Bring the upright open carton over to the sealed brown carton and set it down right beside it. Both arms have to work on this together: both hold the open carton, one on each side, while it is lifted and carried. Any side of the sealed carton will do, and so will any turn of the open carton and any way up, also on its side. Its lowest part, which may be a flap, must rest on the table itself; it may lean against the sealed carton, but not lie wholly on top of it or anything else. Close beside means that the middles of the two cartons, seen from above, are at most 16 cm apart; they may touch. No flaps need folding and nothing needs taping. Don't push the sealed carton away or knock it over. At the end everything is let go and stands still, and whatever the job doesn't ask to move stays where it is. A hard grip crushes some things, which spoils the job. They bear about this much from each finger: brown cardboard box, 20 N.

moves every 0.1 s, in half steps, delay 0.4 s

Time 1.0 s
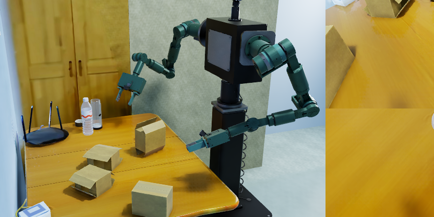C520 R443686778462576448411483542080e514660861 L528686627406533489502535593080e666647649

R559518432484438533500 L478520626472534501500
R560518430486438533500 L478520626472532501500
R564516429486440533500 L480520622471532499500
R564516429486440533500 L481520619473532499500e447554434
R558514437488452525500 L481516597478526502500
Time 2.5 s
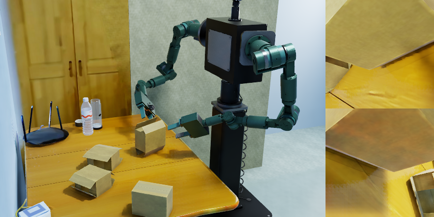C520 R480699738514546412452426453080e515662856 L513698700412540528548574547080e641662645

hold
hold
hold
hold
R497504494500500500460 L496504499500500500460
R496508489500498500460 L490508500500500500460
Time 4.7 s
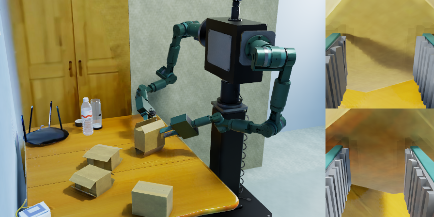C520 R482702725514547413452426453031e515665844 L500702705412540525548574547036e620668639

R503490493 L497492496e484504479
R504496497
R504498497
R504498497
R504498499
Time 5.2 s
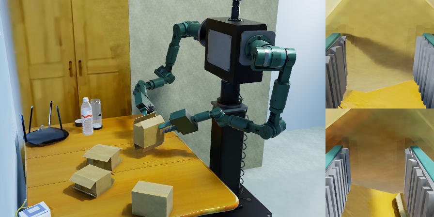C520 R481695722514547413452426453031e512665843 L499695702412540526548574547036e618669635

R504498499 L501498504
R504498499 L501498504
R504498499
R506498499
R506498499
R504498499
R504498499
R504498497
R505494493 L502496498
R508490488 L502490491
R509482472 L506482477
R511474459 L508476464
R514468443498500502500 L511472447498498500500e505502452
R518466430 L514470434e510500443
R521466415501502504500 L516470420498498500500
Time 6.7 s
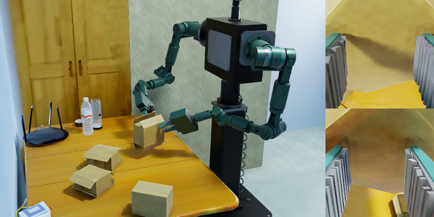C520 R481694720514547413452426453031e512665842 L499694700412540526548574547036e617669634

R521466405501504506500 L518472409
R522470400501504506500 L517476405498498500500
R524474400501504506500 L519480403496498501500
R524478400501504506500 L519484403496498499500
R524480398501504506500 L519486403498498498500
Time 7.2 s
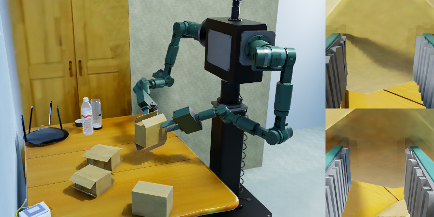C520 R485686701511547413453425454031e510665826 L503686682412541523547575546036e622669619

R524484396501506506500 L519490403498498500500
R524488398503506506500 L518494401496498501500e545464433
R526492398503506506500 L520500401496498501500e547458436
R526494398501508506500 L521502405496498501500
R524500398501508506500e506454422 L519508403
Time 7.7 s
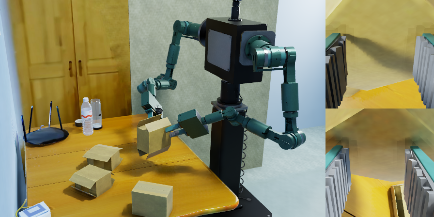C520 R489681674503549413454423455031e514663801 L508681654411541520546576545036e629663597

R524508398503508508500e496444421 L519516403498498498500
R522528409503506508500 L519536415498498498500
R522544419503506506500 L517552424498498500500
R515554448 L512560453
R509556472e474460470 L507566480
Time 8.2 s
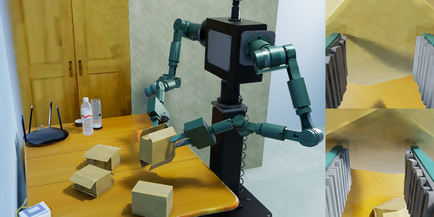C520 R494681647493552415455422456031e519653779 L513681627411542516544578544036e642652581

R502548487e468466481 L502552498
R501536496 L501538504
R500524498 L501526504
R502516500 L499516504
R502508500 L498506502
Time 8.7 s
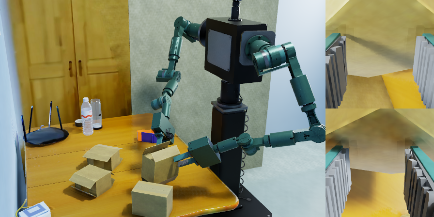C520 R498694633488553416456422456031e518641764 L516695612410542514544578544036e651649584

hold
hold
hold
hold
hold
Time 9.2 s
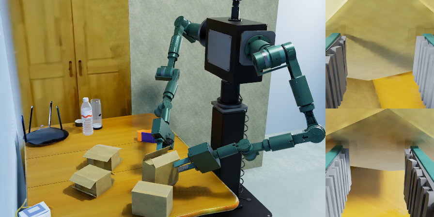C520 R498701633488554416456422456031e517637761 L516702612410542514544578544036e651653591

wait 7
R502498502 L506498499
R498498502 L509498494
R495498507 L522502496
R492494514 L530506499
R490488524500496500540 L542514519
R492482532500494498540 L549518536
R495470542497492492540 L539522558
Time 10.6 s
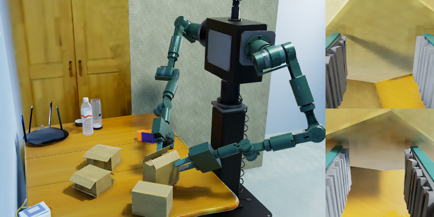C520 R498701632488553416456422456031e517637761 L516701612410541515544578544036e652652591

R499462551496490491528e449534566 L527526572
R504458554498488488517e442524563 L495520574
R506456554498486490506 L468516571
R505464540499490492500 L459508554
R506476531499494494500 L459502540
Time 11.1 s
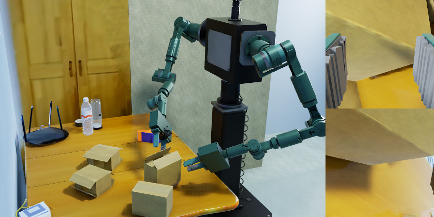C520 R497693640496551414455422456068e511646773 L527705622410541515544579544036e661652606

R504484520499496494500 L469500522
R500494512 L482500511
R501498508 L491500506
R501502504
hold
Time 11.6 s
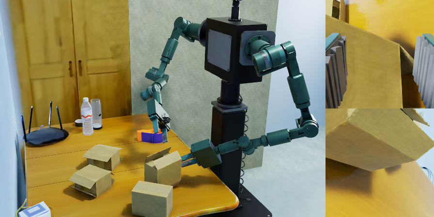C520 R499682650508548413454424454080e502650785 L520708636410541515544578544036e656658617

hold
L500500498
L499502494
L496504491
L494506487
L490504488
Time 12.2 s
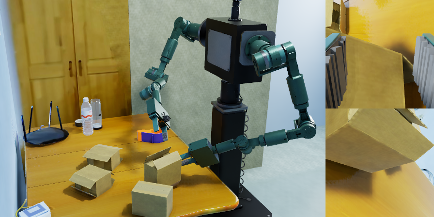C520 R499681650509548413453425454080e501650786 L518708637410541515544578544036e654659617

L488500488
L485498484
L482500481
L483500483
L483500485
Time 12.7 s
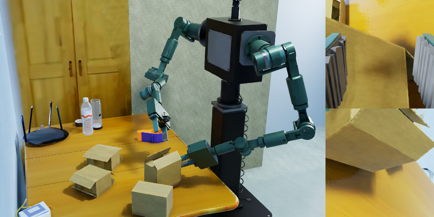C520 R499682651509549413453425453080e501650786 L517710635410541515544578544036e652660616

L488500488
L493498493
L497500496
hold
hold
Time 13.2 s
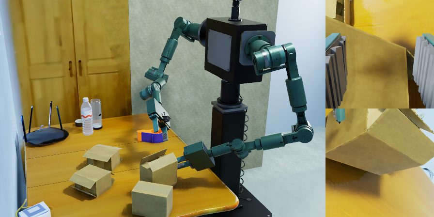C520 R499682651509549413453425453080e501650786 L512709631410541515544578544036e648661610

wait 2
L509496502
L516492507
L537482503
L554470496
L565456476498500500540
L569446457498500500540
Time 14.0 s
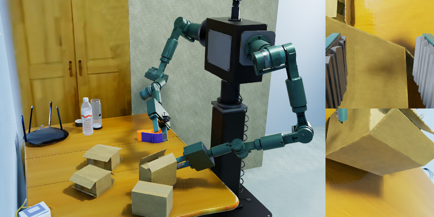C520 R499682651509549413453425453080e501650786 L513709631410541516544578544036e649660608

L567442445500500498535
L564440439500500498523
L561442436500500498512
L557442433
L544452443
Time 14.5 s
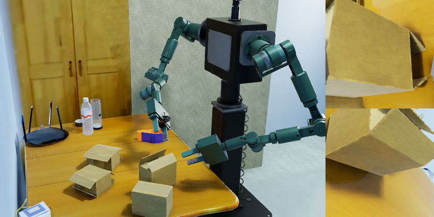C520 R499682651509549413453425453080e501650786 L528697625410541515543579544063e664649604

L536462453
L524474467
L515484481
L507494493
hold
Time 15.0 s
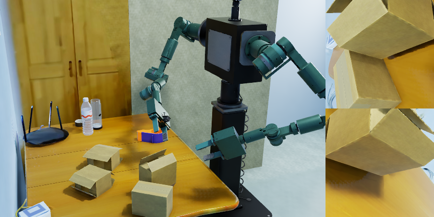C520 R499682651509549413453425453080e501650786 L542682608410541515543579544080e677631592

hold
hold
hold
hold
hold
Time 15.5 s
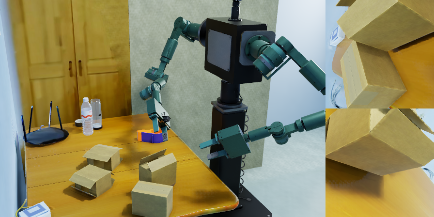C520 R499682651509549413453425453080e501650786 L544679604410542515544579544080e680626590

hold
hold
hold
hold
hold
